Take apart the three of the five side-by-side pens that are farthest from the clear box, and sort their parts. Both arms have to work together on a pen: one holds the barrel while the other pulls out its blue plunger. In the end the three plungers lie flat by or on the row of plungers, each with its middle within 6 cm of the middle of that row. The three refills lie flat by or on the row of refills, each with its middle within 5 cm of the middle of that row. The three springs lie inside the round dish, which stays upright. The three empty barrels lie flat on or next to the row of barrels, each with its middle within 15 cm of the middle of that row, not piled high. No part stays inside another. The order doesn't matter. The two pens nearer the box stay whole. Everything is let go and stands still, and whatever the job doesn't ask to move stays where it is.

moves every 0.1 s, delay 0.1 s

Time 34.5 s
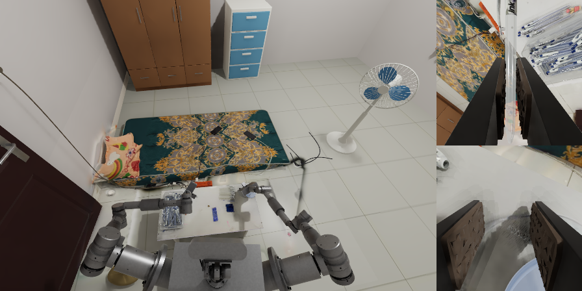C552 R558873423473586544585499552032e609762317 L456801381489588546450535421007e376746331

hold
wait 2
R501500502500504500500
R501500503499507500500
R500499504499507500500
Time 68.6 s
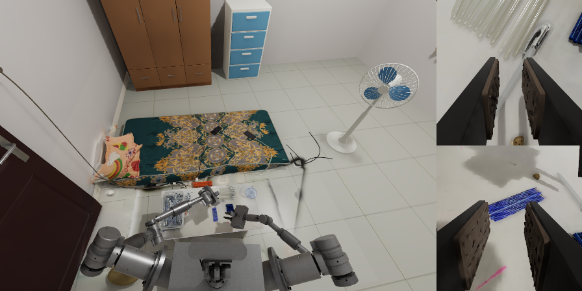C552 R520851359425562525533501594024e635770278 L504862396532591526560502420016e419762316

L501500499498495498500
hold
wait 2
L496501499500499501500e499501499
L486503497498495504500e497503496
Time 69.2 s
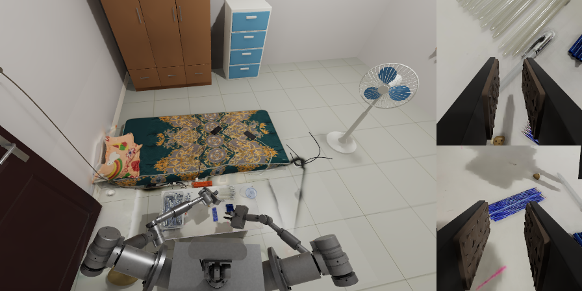C552 R520851359425562525533501594024e635770278 L504863396532591526571495429016e420763314

L474504494497490506500e495505493
L463504492497485508500e491507488
L452503491497481510500e489508485
L444500491498477511500e488508484
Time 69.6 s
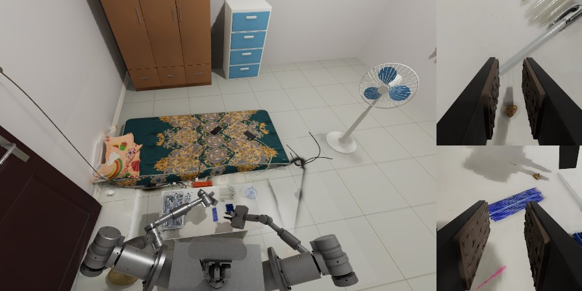C552 R520851359425562525533501594024e635770278 L492865393518595526582500443016e418765311

L441495492500475512500e488508483
L440492493502475512500e489508482
L444489493504476510500e489507483
L449488493504479509500e489506484
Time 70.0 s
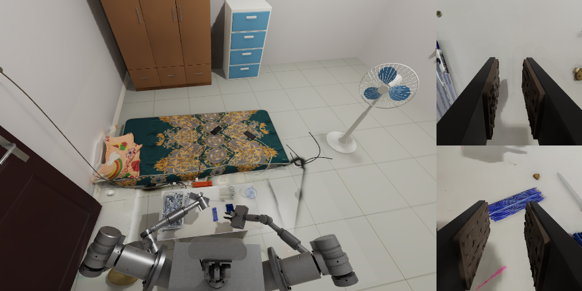C552 R520851359425562525533501594024e635770278 L468862390491595530596516478016e413768304

L461490494504484507500e493504489
L477493496503490504500e495503493
L492498498501497501500e498501497
hold
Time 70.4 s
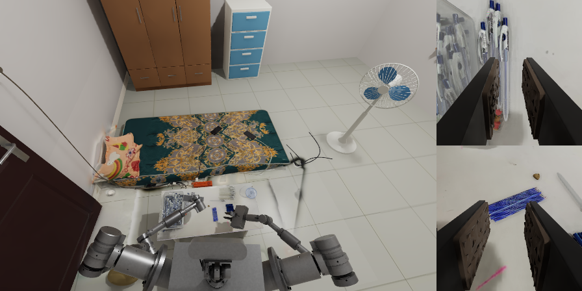C552 R520851359425562525533501594024e635770278 L453858389477592531597524499016e410770300

hold
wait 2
L498513498e502500500
L494535493500499501500e504500499
L493539491e504500499
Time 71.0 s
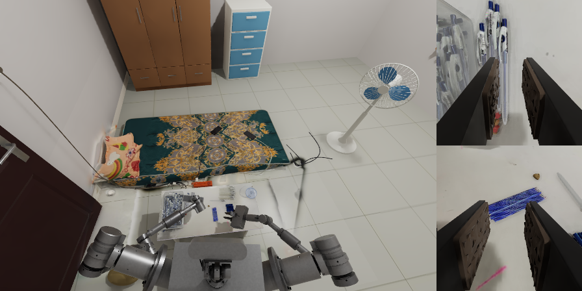C552 R520851359425562525533501594024e635770278 L452862389477592532597524500016e410770299

L497519495e502500499
L500504499
hold
hold
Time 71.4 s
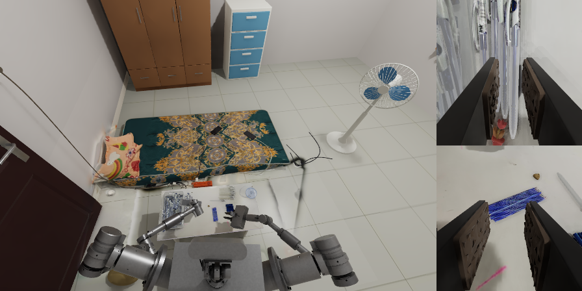C552 R520851359425562525533501594024e635770278 L448871386475592530596526501016e410770299

hold
L500504500e501500501
L501511500e503499502
L503511500e504499502
L501506499e502500501
hold
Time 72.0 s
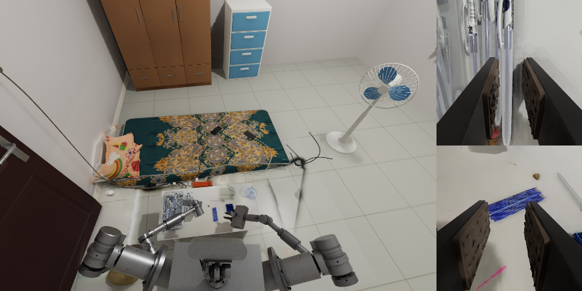C552 R520851359425562525533501594024e635770278 L449873387475592531597526500016e412770300

hold
hold
hold
L500501500e500500500
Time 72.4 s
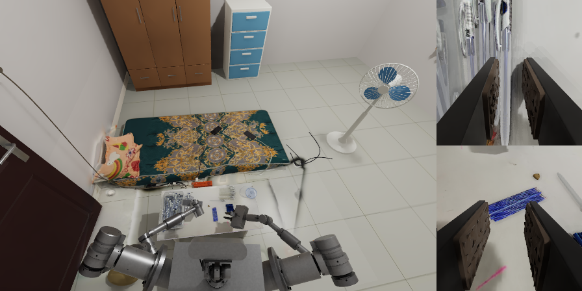C552 R520851359425562525533501594024e635770278 L450873387476592531597526500016e412770300

L500503500e501500501
L499503500e501500501
Le500500500
hold
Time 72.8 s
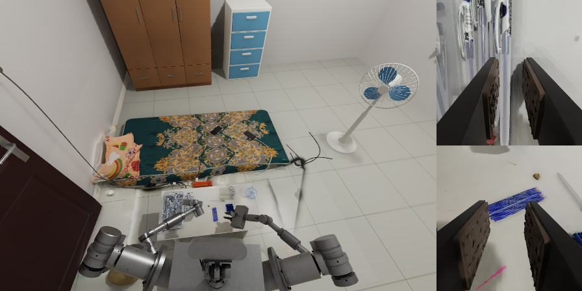C552 R520851359425562525533501594024e635770278 L450873387476592532597526500016e412770300

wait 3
L504500500e503499501
L512500500e508498504
L513500500e508498504
L508499501e504499502
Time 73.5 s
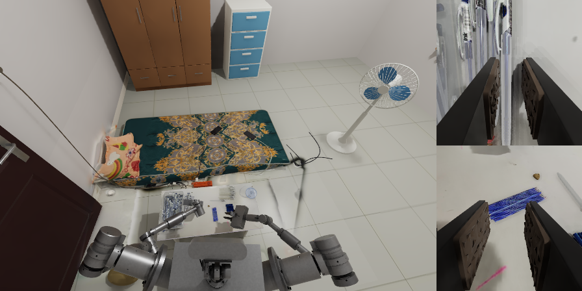C552 R520851359425562525533501594024e635770278 L451873388475591532596527500016e413769301

L512501494e505499500
L503500499
hold
hold
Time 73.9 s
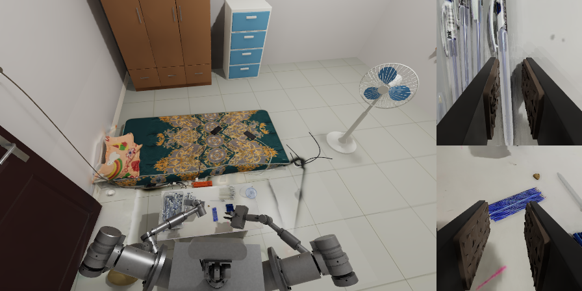C552 R520851359425562525533501594024e635770278 L454874387476592531597525500016e414769301

hold
L499503497499498495500e491503494
L497506495499496485500e476507482
L493504496501494479500e465509472
L489499499502494483500e471506476
L492500497500497493500e486503488
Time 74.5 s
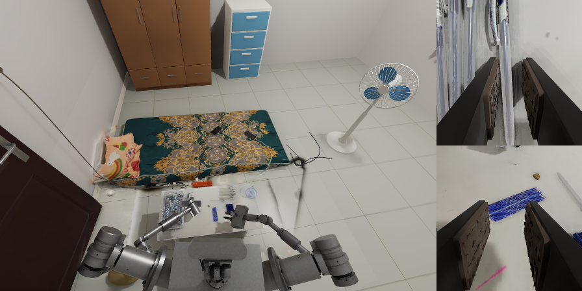C552 R520851359425562525533501594024e635770278 L455874386495595531600503506016e406771295

L496501498
hold
hold
hold
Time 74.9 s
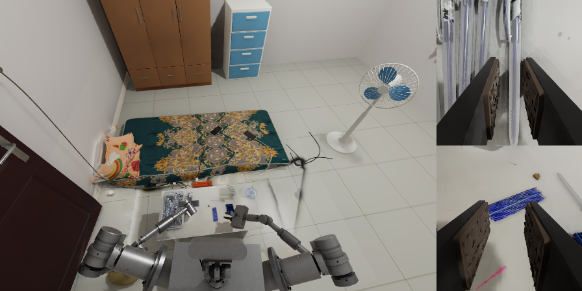C552 R520851359425562525533501594024e635770278 L453874386498595531600499508016e403772292

L500500500500500500491
L500500500500500500491
hold
hold
